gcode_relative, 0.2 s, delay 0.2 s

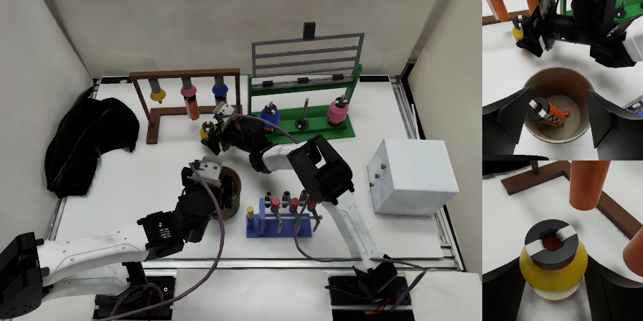R 478 134 51, 50 85 -14, 86 -51 1, 60. L 239 90 189, 95 -24 -21, -24 -97 1, 68. Camera -178 14 954, 52 1 -85, 0 -100 -2

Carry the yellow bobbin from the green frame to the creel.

T1 G91 G1 X-0.1 Y-0.1 Z-1.4 A0.1 B-0.3 C0.0 S48.3
